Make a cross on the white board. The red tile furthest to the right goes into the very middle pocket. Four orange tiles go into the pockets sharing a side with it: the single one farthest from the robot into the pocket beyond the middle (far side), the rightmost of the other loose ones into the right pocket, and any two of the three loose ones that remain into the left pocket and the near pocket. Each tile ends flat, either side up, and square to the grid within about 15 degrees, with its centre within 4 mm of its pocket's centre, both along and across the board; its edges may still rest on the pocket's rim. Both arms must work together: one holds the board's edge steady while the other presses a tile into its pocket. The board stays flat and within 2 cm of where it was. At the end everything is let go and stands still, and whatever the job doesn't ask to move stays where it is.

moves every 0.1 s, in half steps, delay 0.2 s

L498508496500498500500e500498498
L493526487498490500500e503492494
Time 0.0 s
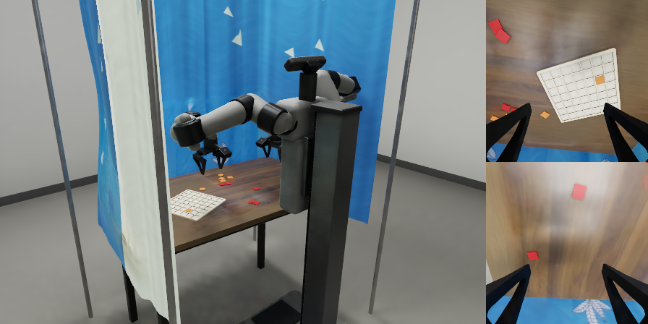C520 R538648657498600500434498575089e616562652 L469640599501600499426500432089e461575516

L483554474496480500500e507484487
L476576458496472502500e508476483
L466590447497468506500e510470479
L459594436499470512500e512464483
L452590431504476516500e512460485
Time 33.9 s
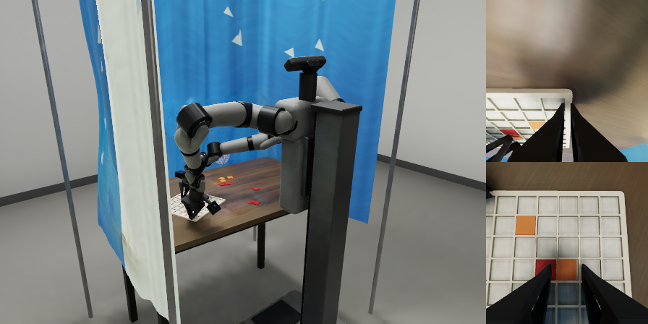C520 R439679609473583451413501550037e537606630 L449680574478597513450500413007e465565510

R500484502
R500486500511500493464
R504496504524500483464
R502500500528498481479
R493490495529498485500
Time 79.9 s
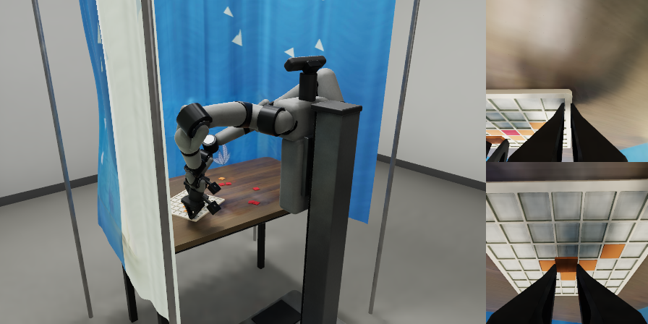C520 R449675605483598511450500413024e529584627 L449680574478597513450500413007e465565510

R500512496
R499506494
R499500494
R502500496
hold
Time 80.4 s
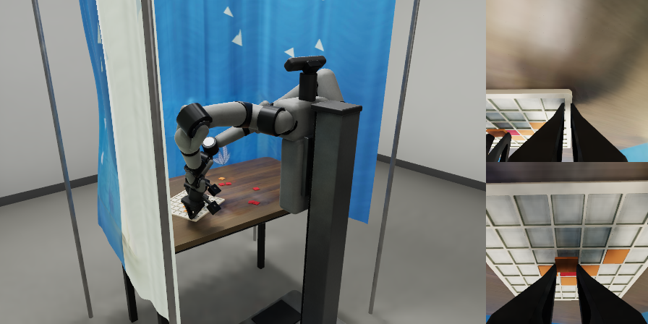C520 R449678605483598511450501413024e529586627 L449680574478597513450500413007e465565510

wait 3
R507500493
R515502488500496500500
R513502491
R510506501
R506510499
R504508502
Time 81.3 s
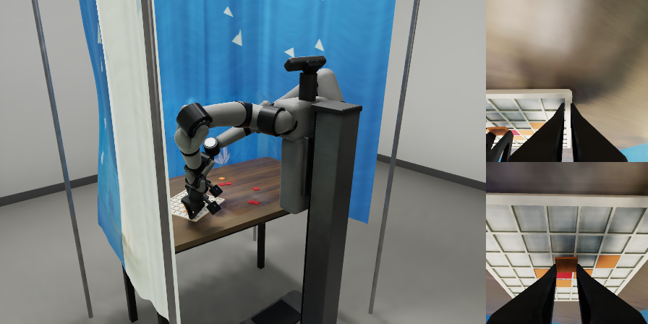C520 R450678602482598510453500412024e530586628 L449680574478597513450500413007e465565510

R502508502
R502506504500502498514
R502504504500502498514
R500502500500502500510
hold
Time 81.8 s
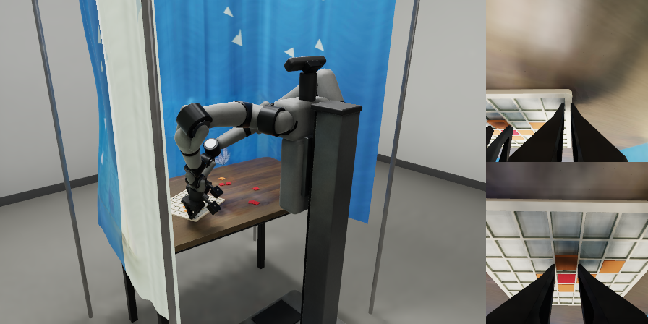C520 R451679603483598510452501412032e530586628 L449680574478597513450500413007e465565510

hold
hold
hold
R500492500
R500484500
R502486500498500500464
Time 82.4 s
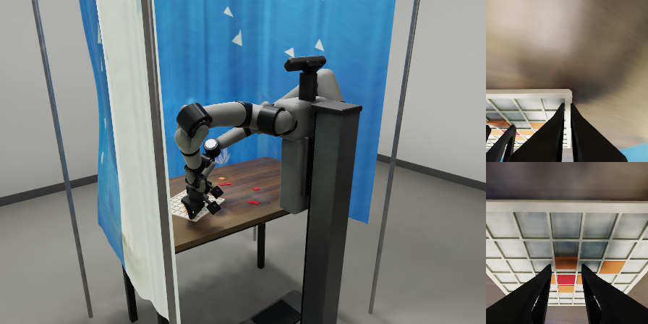C520 R451679602483598510452500412037e530586628 L449680574478597513450500413007e465565510

R500490502498500500464
R500494504500500500479
R500496504
R500496502
hold
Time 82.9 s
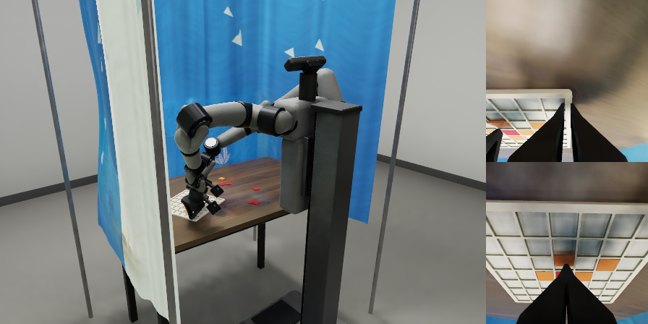C520 R451678602483598510453501412000e530585628 L449680574478597513450500413007e465565510

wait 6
R502504502
R504508502
R506512501
R508512499
R506510497
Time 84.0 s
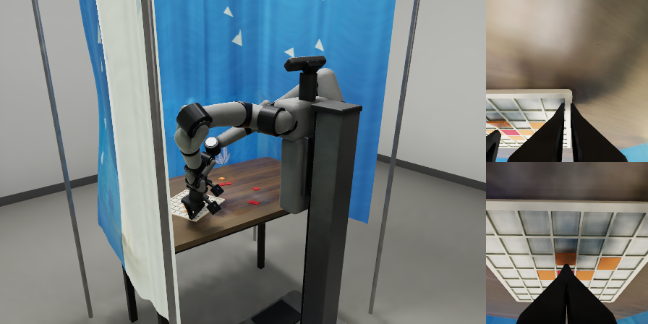C520 R451677603483598510452501412000e531585629 L449680574478597513450500413007e465565510

R506512497
R502510498
R502512498
R500512500
R500512500
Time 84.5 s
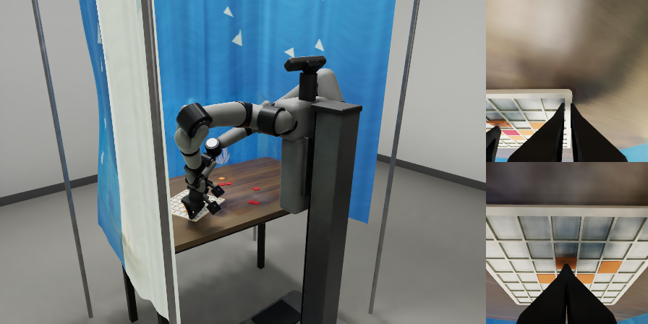C520 R452679602483598510452500412000e531586629 L449680574478597513450500413007e465565510

R500500500
R500500500
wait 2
R492502503
R486504505
R487504509
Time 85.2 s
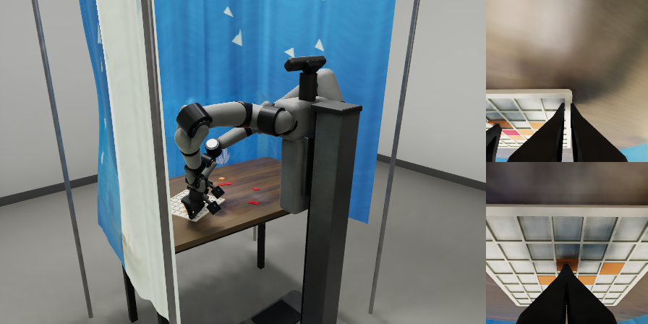C520 R452679603483598510452500412000e531586628 L449680574478597513450500413007e465565510

R490504503
R490502501
R488502497
R490502497
R493506495
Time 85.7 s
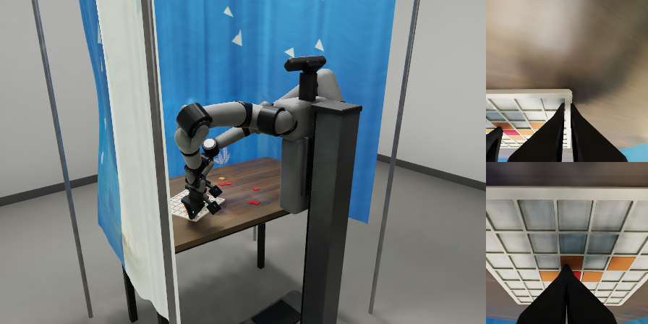C520 R449680606483598511452501412000e529586626 L449680574478597513450500413007e465565510

R495510494
R497508494
R502506496
R502506496
R499504494
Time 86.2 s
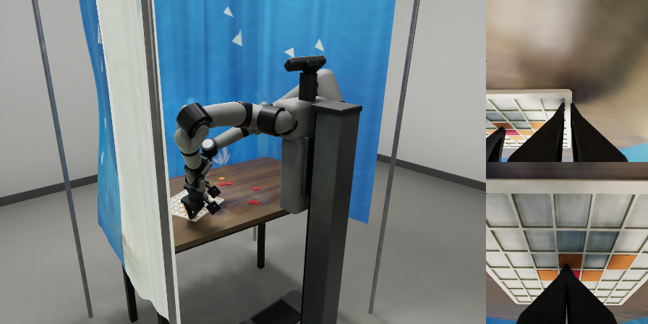C520 R448680605483598511452501412000e528586624 L449680574478597513450500413007e465565510

R499504494
R502506496
R502506496
R500504496
R499500494 L500498500500500500511
R502496496 L500498500500500500511
R502484496 L500482500500500500508
R502472496 L496464500
R511444511502502500540 L489432489500500502523
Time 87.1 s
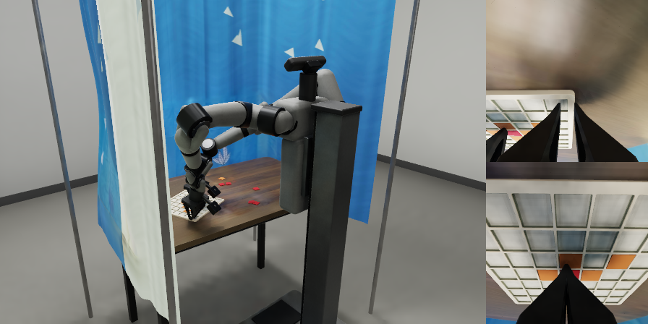C520 R448679603482598509453500412000e529585626 L450680574479597513450500413016e466561510

R522420516502502500540 L480410478500500504523
R527416523502502500540 L475408470498500504540
R529424529504502500540 L473414471500500504532e547422489
R518460522504502500527 L482450482500500502519e533460486
R503488514502502502513 L480474502
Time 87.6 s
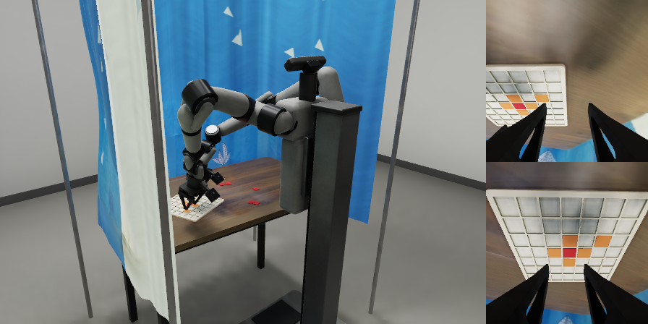C520 R454661604483598509453500412057e533577634 L449662568480597512451501413066e471547510

R501502506 L489490509
R502502504 L494498503
L494498503
L496496502
L496496500
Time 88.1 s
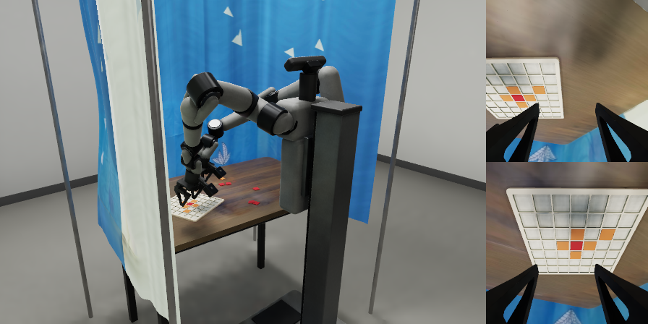C520 R454659606482598510452500412070e535573637 L447660568479597513450500413069e474543509

L496498500
hold
hold
hold
hold
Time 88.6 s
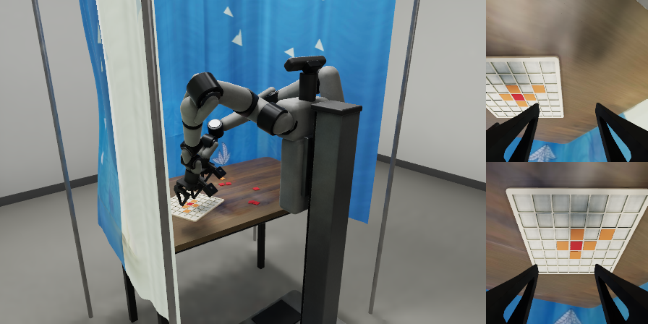C520 R454659606482598510452500412070e535573637 L447659568478597513450500413069e474543509

hold
hold
hold
hold
hold
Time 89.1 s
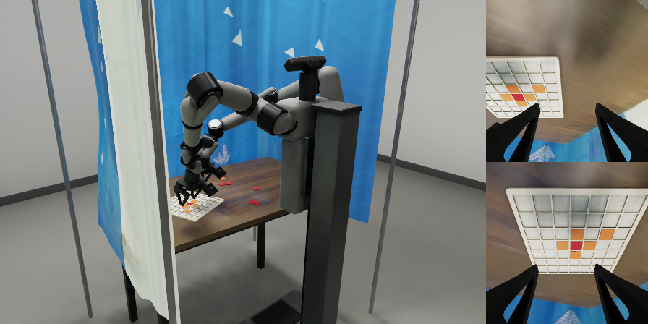C520 R454659606482598510452500412070e535573637 L447659568478597513450500413069e474543509

hold
hold
hold
hold
hold
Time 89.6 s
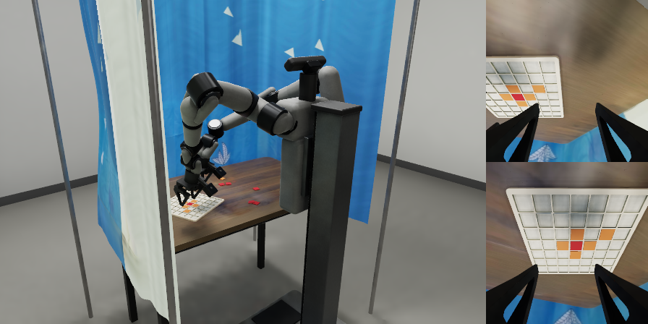C520 R454659606482598510452500412070e535573637 L447659568478597513450500413069e474543509

done
